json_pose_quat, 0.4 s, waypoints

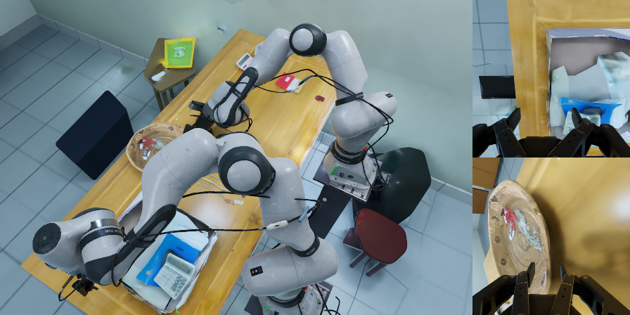R 642 -72 48, 38 52 -77, -46 -62 -64, 48. L 486 564 207, 0 -3 -100, 0 -100 3, 89. Camera 3 560 1229, 29 -47 -83, -86 -51 -1
{"right": {"position": [0.642, -0.072, 0.048], "rotation": [0.325, -0.893, 0.294, -0.104], "gripper": 0.048}, "left": {"position": [0.486, 0.564, 0.207], "rotation": [0.014, 1.000, 0.000, -0.002], "gripper": 0.089}}

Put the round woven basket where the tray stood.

{"right": {"position": [0.652, -0.068, 0.034], "rotation": [0.325, -0.891, 0.299, -0.109], "gripper": 0.008}, "left": {"position": [0.486, 0.564, 0.206], "rotation": [0.018, 1.000, 0.003, -0.002]}}
